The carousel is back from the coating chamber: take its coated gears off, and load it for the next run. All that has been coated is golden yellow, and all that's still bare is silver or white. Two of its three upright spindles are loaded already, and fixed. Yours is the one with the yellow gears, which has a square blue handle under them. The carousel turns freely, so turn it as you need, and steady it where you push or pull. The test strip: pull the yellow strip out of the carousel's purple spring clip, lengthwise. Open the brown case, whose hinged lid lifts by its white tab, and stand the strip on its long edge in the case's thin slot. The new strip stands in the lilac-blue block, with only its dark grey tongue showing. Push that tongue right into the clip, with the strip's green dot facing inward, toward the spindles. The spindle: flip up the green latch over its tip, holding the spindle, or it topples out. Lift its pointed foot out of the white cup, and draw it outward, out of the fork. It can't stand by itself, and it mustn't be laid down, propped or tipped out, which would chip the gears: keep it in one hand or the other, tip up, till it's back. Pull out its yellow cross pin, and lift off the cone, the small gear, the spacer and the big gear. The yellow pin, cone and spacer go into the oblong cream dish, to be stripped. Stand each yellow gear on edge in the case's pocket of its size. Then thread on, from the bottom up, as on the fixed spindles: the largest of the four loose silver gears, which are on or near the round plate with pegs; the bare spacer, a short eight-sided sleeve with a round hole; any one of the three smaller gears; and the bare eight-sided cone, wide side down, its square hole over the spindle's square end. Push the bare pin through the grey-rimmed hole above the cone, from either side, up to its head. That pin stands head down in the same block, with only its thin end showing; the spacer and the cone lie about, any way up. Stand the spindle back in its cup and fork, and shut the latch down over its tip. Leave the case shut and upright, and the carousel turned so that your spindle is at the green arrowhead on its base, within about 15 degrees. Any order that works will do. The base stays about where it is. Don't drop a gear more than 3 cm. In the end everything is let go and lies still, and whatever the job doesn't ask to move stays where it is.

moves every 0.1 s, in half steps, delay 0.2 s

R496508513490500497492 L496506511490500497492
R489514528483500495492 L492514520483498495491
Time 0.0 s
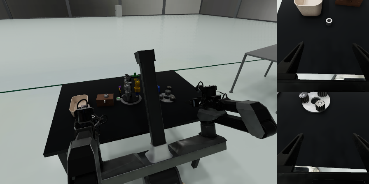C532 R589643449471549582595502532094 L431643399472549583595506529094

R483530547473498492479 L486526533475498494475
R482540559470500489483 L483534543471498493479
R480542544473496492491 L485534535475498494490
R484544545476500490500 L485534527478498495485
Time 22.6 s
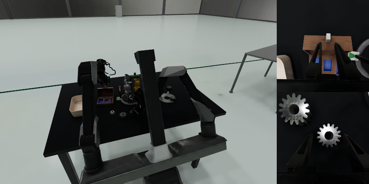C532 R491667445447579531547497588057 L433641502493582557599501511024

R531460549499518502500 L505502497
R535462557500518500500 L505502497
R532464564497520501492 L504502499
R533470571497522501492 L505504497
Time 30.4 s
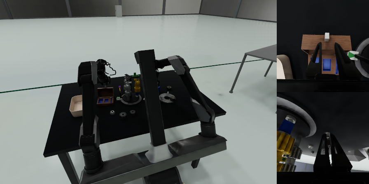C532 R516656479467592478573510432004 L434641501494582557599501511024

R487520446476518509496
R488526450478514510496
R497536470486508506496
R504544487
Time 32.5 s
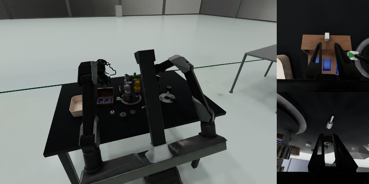C532 R514658469467593484570513430018 L434641501494582557599501511024

R491498501530486490500
R492500500530484490505
R492502500528484490500
R492502500528486490505
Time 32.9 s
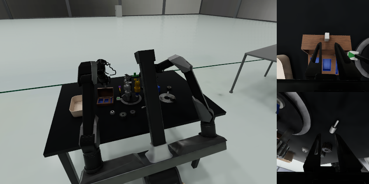C532 R512657470473596500577521440025 L434641501494582557599501511024

R491500501530486490500
R492502498529484488506
R494502498529486488500
R492504498530486490505
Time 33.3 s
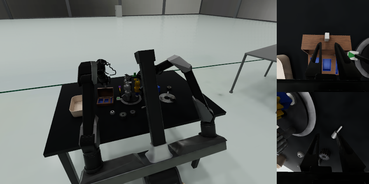C532 R511657472479596520584528454031 L434641501494582557599501511024

R492504498528486490500
R492504498529486488500
R492502500531486489500
R492504498529484488500
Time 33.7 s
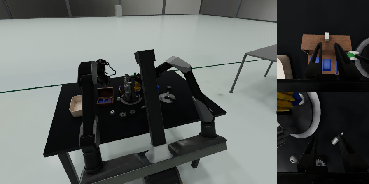C532 R510656473484591539590530468037 L434641501494582557599501511024

R494504498529484488500
R494504498530486490500
R494504498528486490500
R494504498529488488500
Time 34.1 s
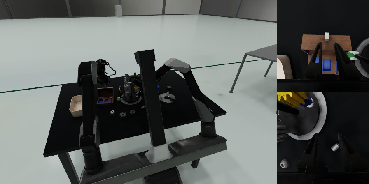C532 R508656475486581557595527485037 L434641501494582557599501511024

R494502498530488490500
R492504498528486490500
R494506498528486490500
R494506506530488490500
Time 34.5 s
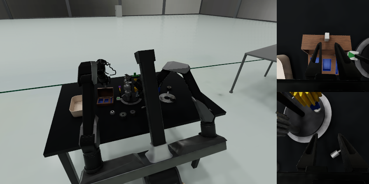C532 R506655476485568572598521500037 L434641501494582557599501511024

R494510513531488489500
R490510526528488490500
R487514534524490491500
R488514526516494495500
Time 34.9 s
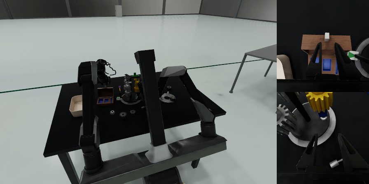C532 R504654479481551584598512515037 L434641501494582557599501511024

R490512520511496497500
R490508518508496496500
R492504519507498498500
R493500517506498500500
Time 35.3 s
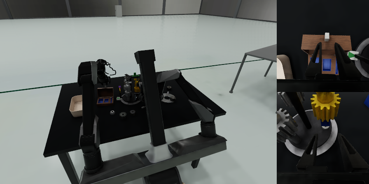C532 R502655484479542588598505521037 L434641501494582557599501511024

R493502515504498499500
R493502515504498499500
R493500515504500499500
R493500515504500499500
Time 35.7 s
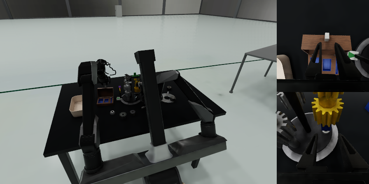C532 R501655488477539589597503523037 L434641501494582557599501511024

R495500509
R499502504
hold
hold
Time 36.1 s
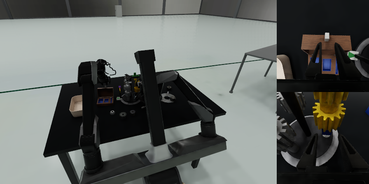C532 R500655490477537590597502524037 L434641501494582557599501511024

hold
R494510519500498500500
R491520537499494502500
R493520536
R495514524
R495508511500500500479
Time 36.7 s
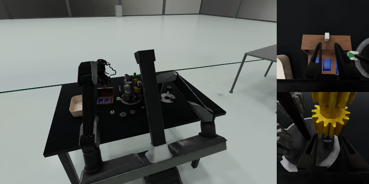C532 R499657495475537590597503526037 L434641501494582557599501511024

R497504503500500500479
R500502500500500500489
R500502500500500500494
R500502500500500500494
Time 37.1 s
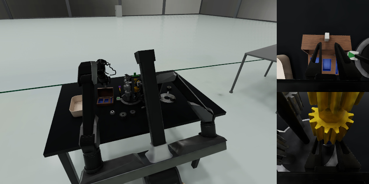C532 R498658497474536590596503526022 L434641501494582557599501511024

R501502498498500499494
R501502498498500499504
hold
hold
hold
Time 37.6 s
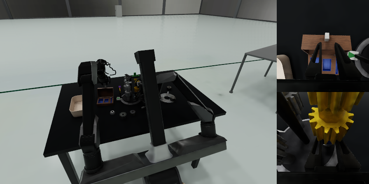C532 R498658497474537589596503526022 L434641501494582557599501511024

hold
hold
R500502494500498500500
R500500485503496499500
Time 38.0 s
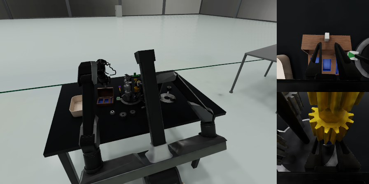C532 R498658497474537589596503526022 L434641501494582557599501511024

R501498484502494501500
R500498481502492501500
R500498481502488501500
R498498479502486501500
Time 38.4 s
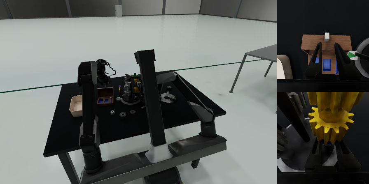C532 R498658495472536589596503529022 L434641501494582557599501511024

R494498477502486501500
R493498477502484501500
R491498476503484499500
R491498476503484499500
